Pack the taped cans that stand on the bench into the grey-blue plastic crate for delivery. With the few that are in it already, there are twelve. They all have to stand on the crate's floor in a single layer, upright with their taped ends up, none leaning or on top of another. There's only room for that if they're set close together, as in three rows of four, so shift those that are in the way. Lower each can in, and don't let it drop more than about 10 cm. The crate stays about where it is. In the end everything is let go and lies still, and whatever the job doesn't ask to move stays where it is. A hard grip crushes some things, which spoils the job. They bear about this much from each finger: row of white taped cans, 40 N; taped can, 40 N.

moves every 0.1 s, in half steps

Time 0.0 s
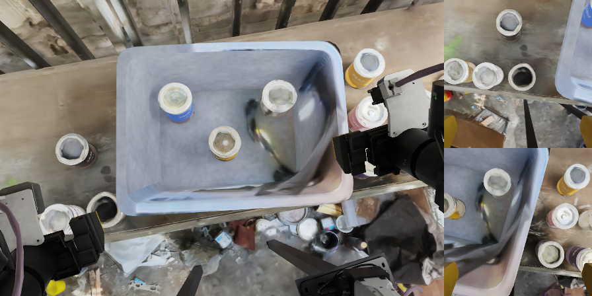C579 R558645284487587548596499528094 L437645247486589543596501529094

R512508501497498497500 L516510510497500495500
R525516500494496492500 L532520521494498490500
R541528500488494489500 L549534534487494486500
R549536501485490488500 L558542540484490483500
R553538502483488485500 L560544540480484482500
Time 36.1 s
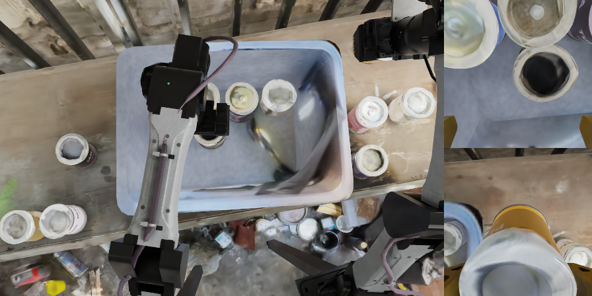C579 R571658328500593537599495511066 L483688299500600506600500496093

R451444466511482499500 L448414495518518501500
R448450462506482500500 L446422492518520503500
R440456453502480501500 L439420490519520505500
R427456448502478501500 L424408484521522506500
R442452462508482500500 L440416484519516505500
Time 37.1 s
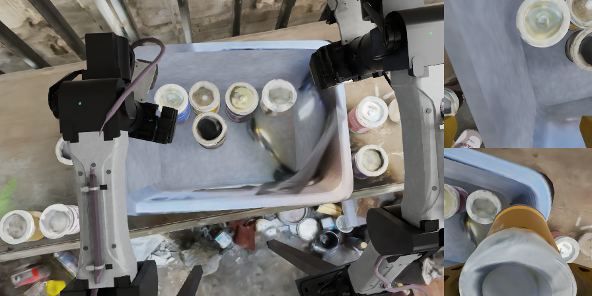C579 R551658316495596527595496531066 L460671296498598519598506481093

R448482453500484500500 L430446482513522512500
R437490448496480499500 L412448481513524514500
R453482459502486501500 L432450482513518512500
R456484464502486501500 L435458481512520511500
R454490461499486502500 L431468480508522510500
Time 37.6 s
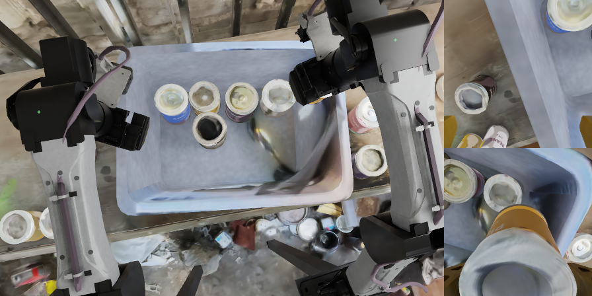C579 R543663310494598518592498540066 L447670294495598520595511472093

R441496458498484501500 L414478480505522512500
R455488467501488502500 L434478483506518510500
R456490470499488502500 L440494484502520509500
R454498469498488501500 L439508488498522508500
R443512464494486500500 L424524484492522506500
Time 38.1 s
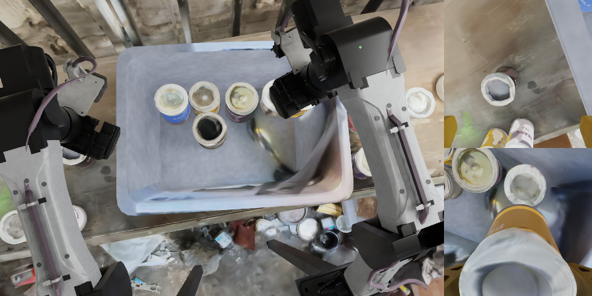C579 R535667305495599512588499548066 L434670291492598520592515464093

R456508470496490501500 L440524486493518504500
R456512472496490499500 L445540490491518504500
R453518473494490498500 L447544490489520501500
R443528466492488498500 L435558487485520500500
R457520476496490499500 L447552488487516501500
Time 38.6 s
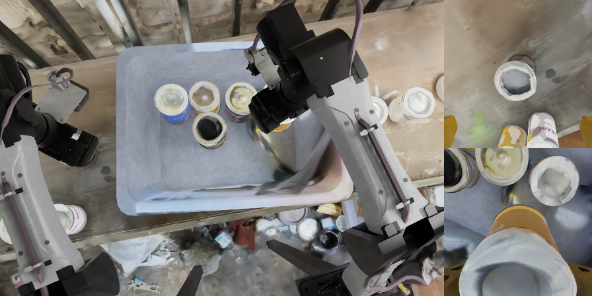C579 R526672300497600506584500554066 L423679289493599513589512456093

R460522477498492499500 L465552493488516499500
R464518478500494500500 L479546494490516497500
R463516474499494502500 L481554495489514495500
R465508474501494502500 L481560493487512495500
R471500478501494502500 L482552491487510495500
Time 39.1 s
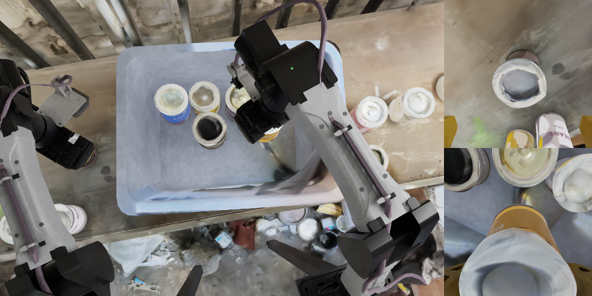C579 R521680297498600502582500557066 L419688289495600506586508450093

R478490482503496503500 L486536492493508496500
R479486486505496503500 L487528493495506497500
R481488487505498503500 L489522493497506497500
R481488487507496504500 L492526492495504497500
R481488487507496506500 L492532492493504496500
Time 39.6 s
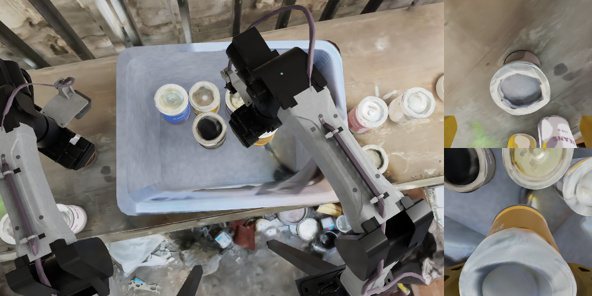C579 R519682296498600502581500558066 L419691289496600504585506448093

R481484487507496506500 L492536490493504496500
R481480487507496506500 L492536490493506496500
R483476487507496506500 L492528490493506496500
R485474488507498506500 L492522490495504497500
R487472488507498506500 L492516490
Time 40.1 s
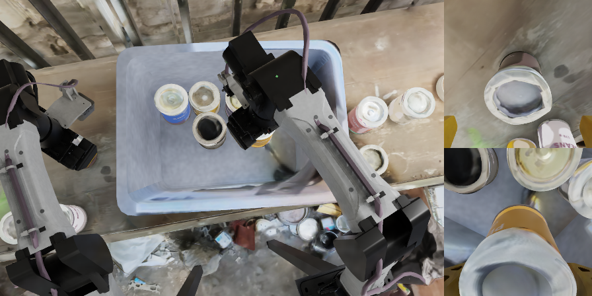C579 R518684296498600501581501559066 L419695289497600501585503447093

R488472489507498504500 L492510490
R488472489507498504500 L492508490
R488472491507498506500 L492510490
R492474492507498506500 L494508492
R495478495505498503500 L495504495
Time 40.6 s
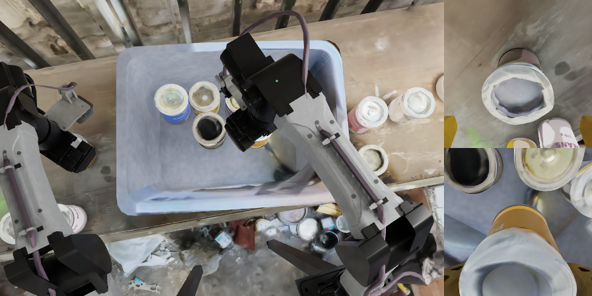C579 R517681294497600504580500560066 L418696288498600500584502446093

R497488497
hold
L502496501
L501496502
L501494502
L501494502
L501494502
L501494502
L501496502
L501496502
L501496502
L499494502
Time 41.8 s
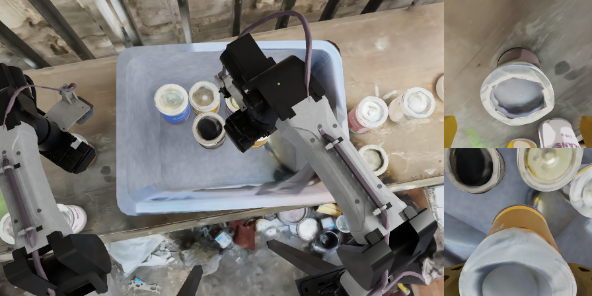C579 R516680294496600505580500560066 L418697288498600500584501446094

L499496502
R499504502 L499496502
R500504500 L499496502
R500504500 L499496502
R500504500 L499496502
R500504500 L499496502
hold
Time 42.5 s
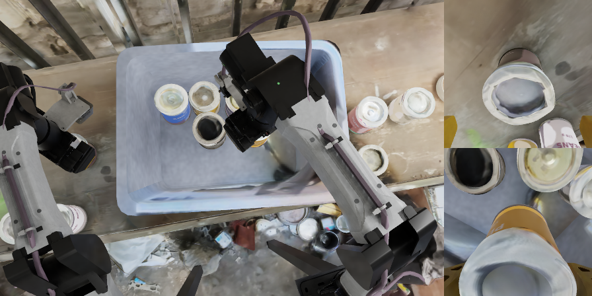C579 R516680294496600505580500560066 L418696288498600500584502446094

hold
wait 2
R507518498 L502520492496500499500
R514534495496500499500 L504540485495500497500
R514560493 L504560485493500496500
R514570493 L506560485495500497500
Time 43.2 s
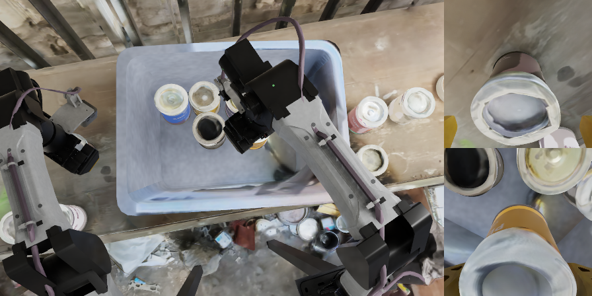C579 R516687294497600504580500560066 L418704288499600499584500446094

R507568498 L500540494
R506562502 L500530494
R500560508 L499514496500500500500
R497568512498500499500 L502512492
R498568508 L503512488498500499495
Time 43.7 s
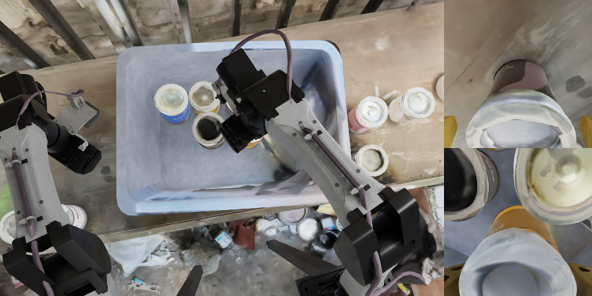C579 R514698297495600506580500560066 L417708289499600500584501446093

R501560502 L503508490498500499495
R504544499 L503506488498500499490
R506536500498500499500 L503502490498500499490
R507530498 L500498492500500500490
R507528496 L499492498502500501490
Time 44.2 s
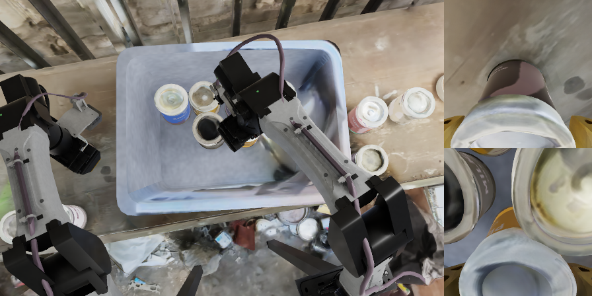C579 R513704299495600506580500560066 L418710288499600498584500446076

R509524496 L498492499502500501490
R510520494 L498494501502500501490
R510518494 L497484503502500501490
R510516494 L497474505503500503490
R510516494 L502444509505500503495
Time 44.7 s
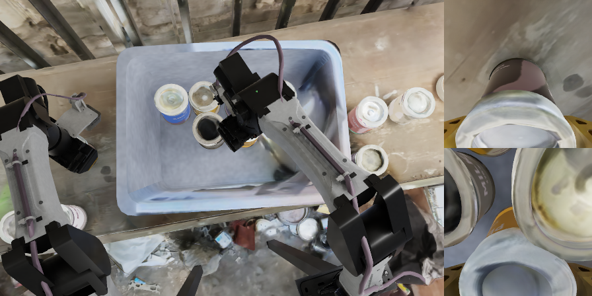C579 R513705299496600506580500560066 L418709287500600498584499446066

R510516494 L507418514507500504495
R507512496498500499514 L514398518511500505495
R502506499500500500510 L522396520514502508505
R502502501500500500505 L523416514513500505500
R501486502502500501500 L531416514517500507500
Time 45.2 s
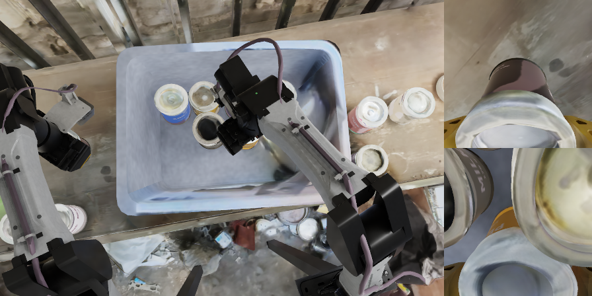C579 R514707298496600505580500560077 L419693287498600502584503445066

R499470504 L536414512517498507500
R498464506503500503500 L533422509515498506500
R502424509507502504500 L539410510521498508500
R506386510509504506500 L541402509525498509500
R533362507511510507513 L550392505527498509500
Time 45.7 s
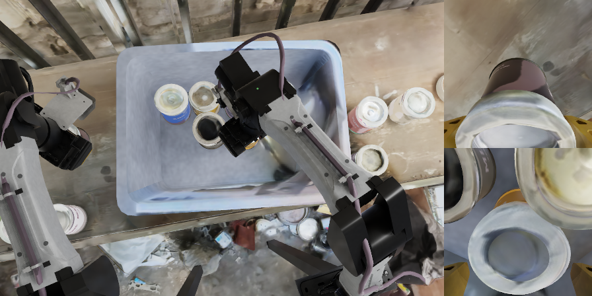C579 R516700296499600500580501560080 L425676287493599514583513446066

R559352505514514508513 L555390502529498508500
R585360500514520508510 L562398502528498505500
R596374498514520508500 L565408503526498503500
R590396495513520505500 L568432508521498499500
R582412495511516505500 L568448510518498496500
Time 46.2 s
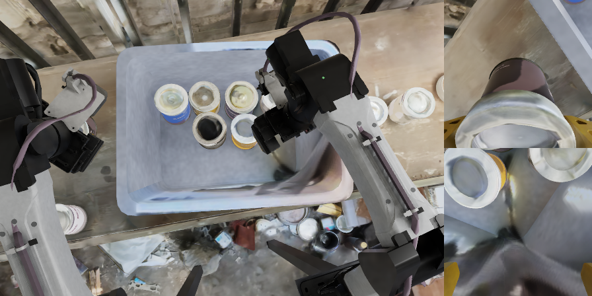C579 R534681293499600501588501548093 L437657287489594531581527448066

R572422494511514505500 L567460511514496495500
R548438498511508505500 L549474511509496496500
R550440497514510504500 L553486512506496493500
R560438491514512504500 L559492511504496493500
R576434487514516504500 L573494513502498492500
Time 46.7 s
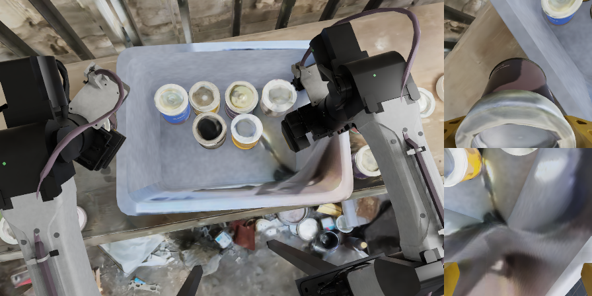C579 R547674292499600502592501540093 L447653288492593535582527449066

R556442490514510504500 L558496509502498492500
R555454486512510503500 L556502507498496491500
R565464482510510501500 L561508506496496491500
R581466474508514500500 L573512507494496492500
R559472474506510500500 L558510507496496493500
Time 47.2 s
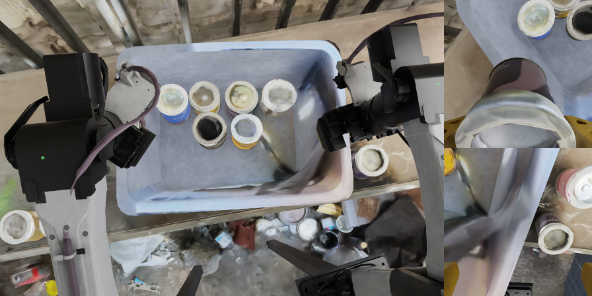C579 R561668290498600506595500530093 L459653289496594534582522448066

R557486472502508501500 L552522507491494494500
R564500467498510499500 L553534512489494495500
R580506463494514498500 L559544511485496494500
R555498473498508499500 L548544513485496496500
R550504474501508498500 L533566515478496496500
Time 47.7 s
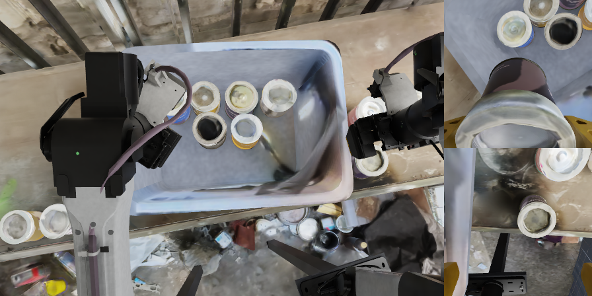C579 R574671285499600501598501522093 L469655288499595531583518447066

R556514469501508498500 L524582519473494499500
R569522466501514498500 L528594520469496500500
R548510475502508499500 L525580515473498499500
R539522479505506497500 L517578515475498500500
R538536481507508498500 L511576513477498502500
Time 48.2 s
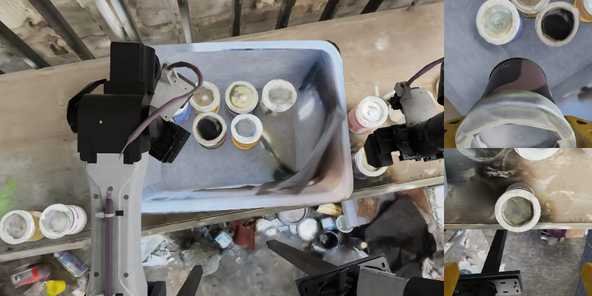C579 R584678281498600499599502514093 L471665290500598519584511446066

R545548477503512497500 L512586511473498501500
R521552485502512499500 L512584511473498501500
R496548493502510499500 L513572507477498502500
R483538495503508497500 L511556507483498502500
R482526499503510497500 L511546507487498501500
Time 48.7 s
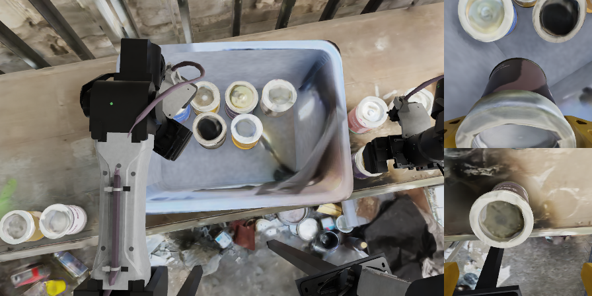C579 R587692279498600498600502508093 L471673291500599511584506446066

R481518501505508497500 L511546507487498503500
R487506501505508497500 L511546507487498503500
R489502501505508497500 L511546507487498503500
R488500505505506497500 L511544507487500501500
R486502507505506497500 L511542505489500501500
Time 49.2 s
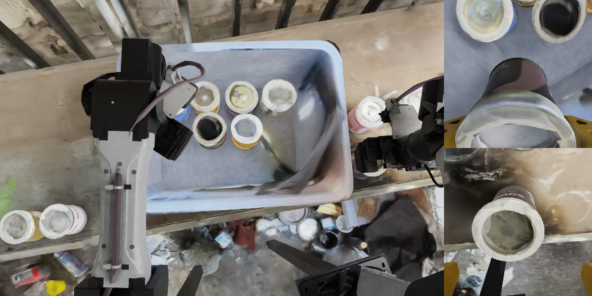C579 R585696280498600499600502505093 L471674291500600510584506446066

R486504505505504497500 L511540505489500501500
R488506505505506497500 L509540504489500501500
R489506503503506497500 L507532504491500502500
R491502504503504497500 L503522503493498502500
R493498502 L501510502
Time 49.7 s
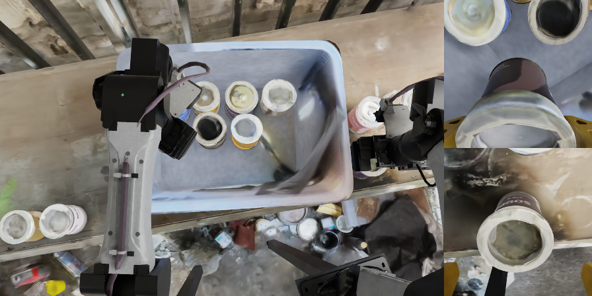C579 R583698280498600500600502504093 L473679291500600505584503446066

R495496503
R496494501 L498496501
R496494501 L498494501
R496494501 L498494501
R496494501 L499494502
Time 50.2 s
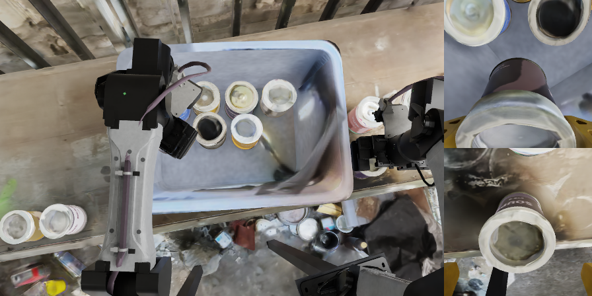C579 R582698281498600500600502504093 L473680291499600504584503446066

R498494501 L499494504
R500494500 L499494502
R502494501
R502496501
R502496501
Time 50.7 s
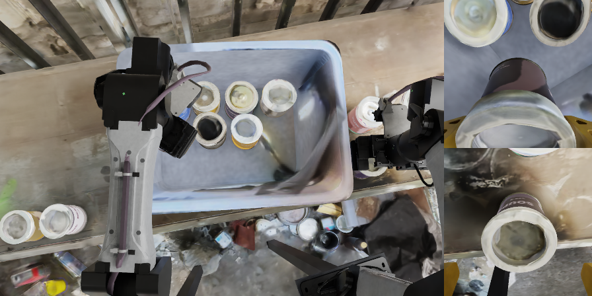C579 R582698281499600501600501503093 L473679292499600505584504446066

hold
hold
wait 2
R498520493 L500514500496500499500
R495540486498500501500 L499526502494500500500
R495554486 L499540502490500499500
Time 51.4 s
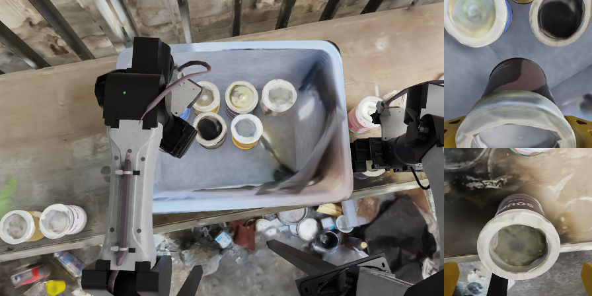C579 R582701280499600502600500503093 L473680292499600504584503446066

R497556495 L500550500488500499500
R499548504498500501500 L501556498490500499500
R499546504 L499558496492500500500
R498534499496500501500 L500562494492500500500
R499522498 L503558495494500500500
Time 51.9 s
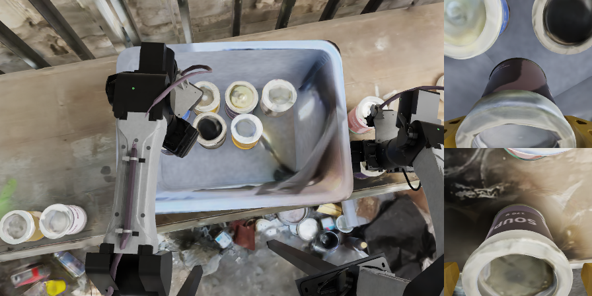C579 R582708281500600504600500503093 L473691293499600500584501446066

R499514496496500501495 L508564502
R501510498496500501495 L513570507
R499510498496500501490 L513570507
R499510498496500501490 L512570503494500498500
R499510498495500503490 L506556500
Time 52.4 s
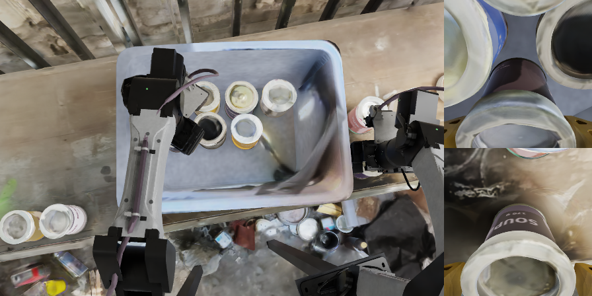C579 R582709281500600503600500503078 L475702296499600501584502446066

R501508498496500501490 L505544497
R500504500498500501490 L503534495
R501500502500500500490 L503532495
R500486506502500501490 L502528492
R502474509504500501490 L502524492
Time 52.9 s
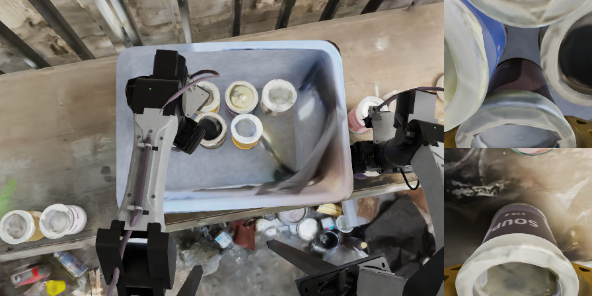C579 R582710280499600501600501503067 L475705297499600501584502446066

R503444513506498500495 L501522490
R505416520509494498495 L501520490
R507396529513490497495 L501518490
R508388531517486498505 L500518492
R507402527515486498500 L502512494
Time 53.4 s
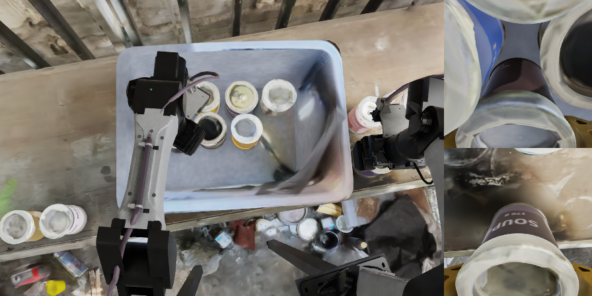C579 R582697281499600499600501506067 L475706297499600500584501446066

R506404524515482498500 L501510496500500500514
R505400520513480497500 L502506501500500500510
R505408520513482497500 L502500501500500500505
R504406518513480499500 L501480504
R501404513509478498500 L500466508504500499500
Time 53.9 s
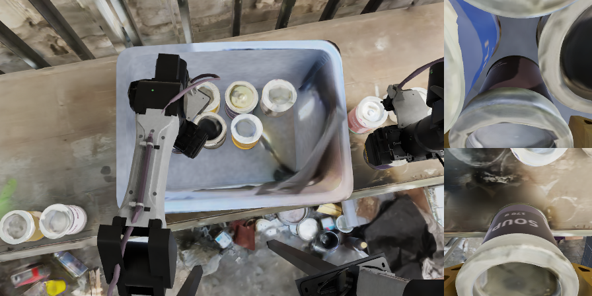C579 R583680282499600501599501516067 L475707296499600498584500446076

R500414515509480498500 L500462515508500500500
R493418513515478498500 L500430515509500498500
R484416504519474497500 L498398506508500500500
R472410505526472494500 L494370500515500500513
R464406505535472495500 L488366491517500498513
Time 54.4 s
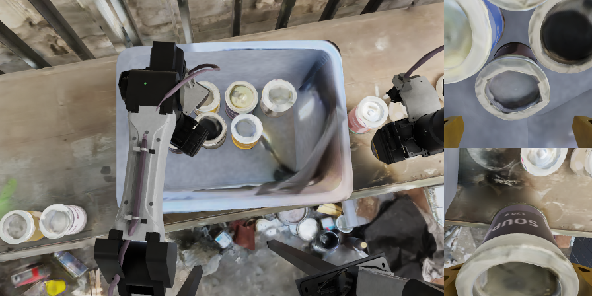C579 R580666284500600508596497529067 L475693294499600498584500446085

R453414506534474497500 L481376478519500499511
R447426507530476497500 L476374479527502499505
R444438510523478500500 L470372472529502499500
R438452515518478501500 L453382459525502500500
R436460516516480502500 L439402451520502501500
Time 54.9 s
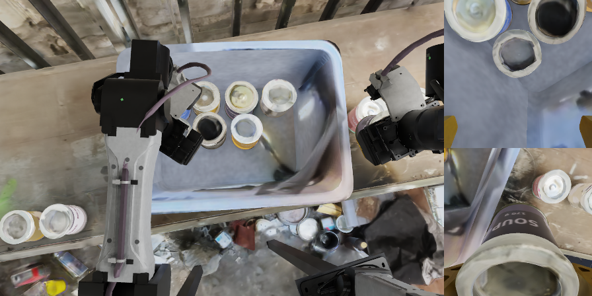C579 R568657286499598521589491544067 L472675290499600508585505447093

R433470520512482503500 L434422445514502502500
R434478524507484504500 L428440442510504503500
R433486526505484503500 L426450441507506504500
R434488524503484503500 L425456441507506504500
R434494524501486502500 L423464440505506505500
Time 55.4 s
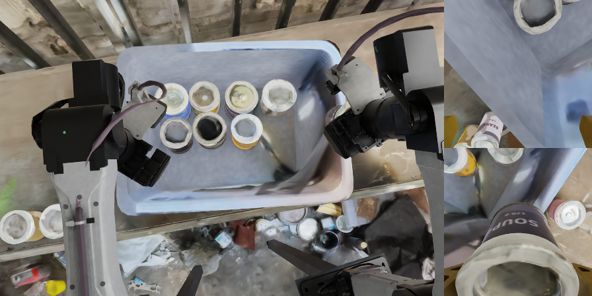C579 R554656290495598522582492556067 L458669279498600509586506449093

R436498524499486502500 L423472440503508505500
R438506523498486501500 L424476443501508504500
R443516520494486500500 L424488443499508504500
R448524517492486500500 L426496441496508501500
R450530516490488497500 L429500440494508500500
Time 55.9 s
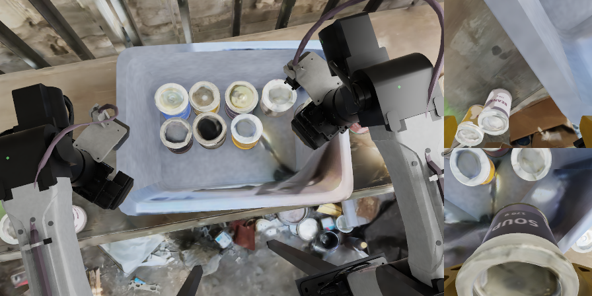C579 R542662294495599514575495566067 L442671269498600503586503449093

R459536514488488497500 L432508443494510500500
R468540512486488496500 L436516444496510499500
R477542510486488496500 L440520447496510499500
R483546508490486497500 L439522451502510501500
R487548503492486498500 L440526453505510503500
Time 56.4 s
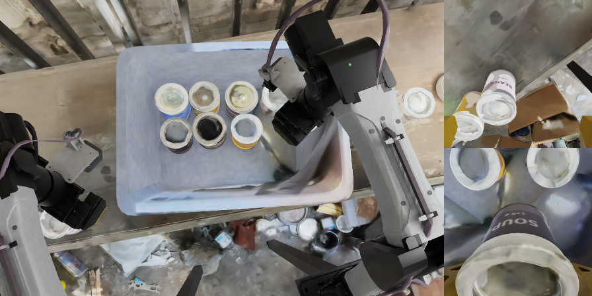C579 R537673297498600503571499571067 L429680260501600495586497449093

R491554496492484498500 L442526454505508503500
R493548494494486498500 L448524455505508503500
R495536495496488499500 L454520461507508504500
R497522495498492499500 L462514465507508504500
R497514497499494502500 L468504471507508504500
